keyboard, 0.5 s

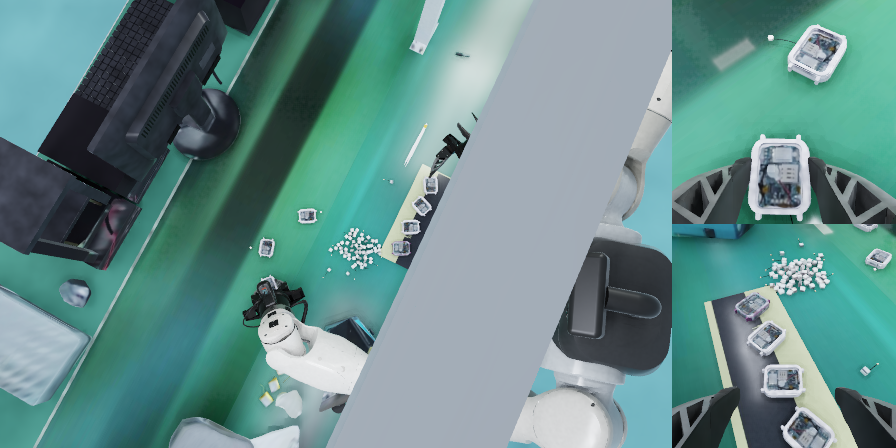R 260 1236 288, -53 70 -48, -67 0 74, 65. L -166 1321 44, -21 84 50, 93 1 38, 34. Camera 1336, 0 99 15, 100 0 0

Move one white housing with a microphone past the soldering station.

L> a3 r21 s4 x34
